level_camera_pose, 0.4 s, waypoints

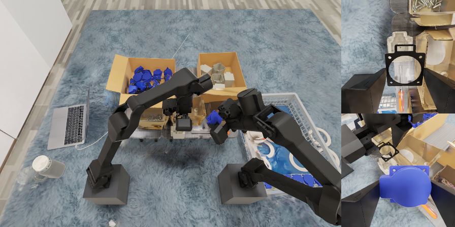R 168 607 367, -54 70 47, 66 0 75, 59. L 49 682 421, -2 100 1, 2 -1 100, 50. Camera 822, 0 84 55, 100 0 0
R542652342446570547566500575059 L512670355498600501502499600050

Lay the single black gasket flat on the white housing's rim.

R542652342446570547566500575049 L514673356497600500502500600046
